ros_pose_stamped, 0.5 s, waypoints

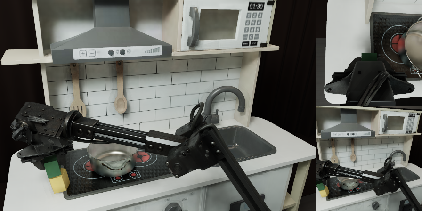R 335 326 132, 50 -15 -85, -7 -99 13, 26. Camera -196 334 456, 84 -39 -37, -41 -91 3
pose: {position: {x: 0.3355, y: 0.3263, z: 0.1316}, orientation: {x: 0.963, y: -0.018, z: 0.259, w: 0.074}}
gripper: {position: 0.0258}

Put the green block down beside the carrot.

pose: {position: {x: 0.3466, y: 0.1478, z: 0.1626}, orientation: {x: 0.962, y: -0.034, z: 0.269, w: 0.029}}
gripper: {position: 0.0000}
